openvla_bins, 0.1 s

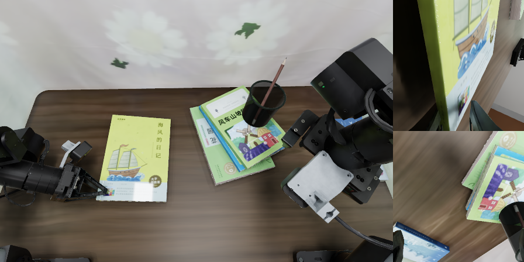R 206 55 398, -5 30 95, -74 -65 17, 98. L -230 142 520, 81 35 47, 58 -37 -72, 24. Camera 566, 1 -46 -89

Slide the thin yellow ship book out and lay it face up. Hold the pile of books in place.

130 128 128 128 128 128 255 128 128 128 127 126 129 65
